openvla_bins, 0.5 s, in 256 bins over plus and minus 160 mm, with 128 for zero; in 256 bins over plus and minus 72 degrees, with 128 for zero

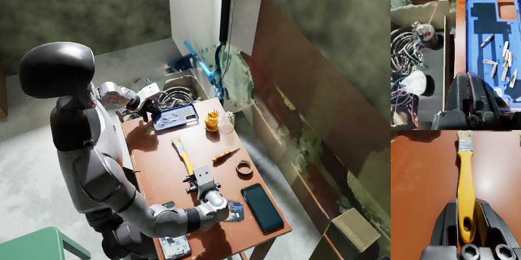R -3 148 1023, -39 -37 84, 90 -33 27, 18. L -133 -70 1171, 64 24 73, 33 78 -54, 2. Camera 913, 0 -61 -79

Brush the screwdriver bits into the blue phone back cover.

128 128 128 128 128 128 0 128 130 132 128 128 128 0
